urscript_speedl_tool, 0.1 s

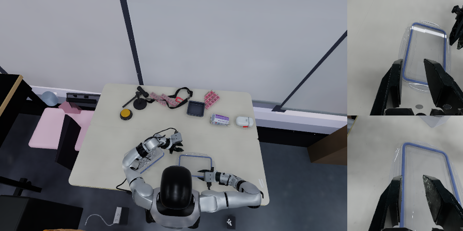R 151 1119 253, -83 52 22, 6 -31 95, 27. L 52 1045 385, 78 63 -2, 11 -17 -98, 28. Camera 1175, 0 87 49, 100 -1 0

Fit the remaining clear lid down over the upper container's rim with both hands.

speedl(in_tool([0.004, 0.014, -0.002, -0.04, 0.01, 0.00]), a=5) # right
rq_move(168) # right
speedl(in_tool([-0.030, -0.022, 0.092, -0.17, -0.26, 0.00]), a=5) # left
rq_move(167) # left
